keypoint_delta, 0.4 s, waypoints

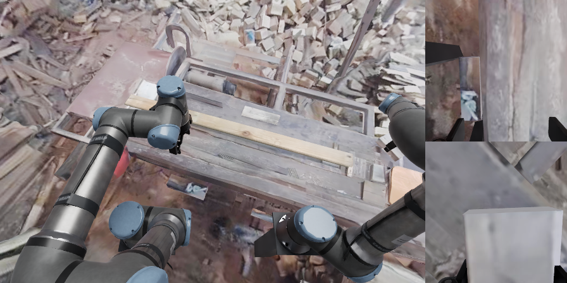R 839 929 510, -1 100 -1, 91 1 41, 80. L -101 786 441, 2 100 0, 34 -1 94, 88. Camera 991, 2 87 50, 100 -2 0

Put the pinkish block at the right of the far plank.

R501468500537501518464499485 L500500500500499500500500500
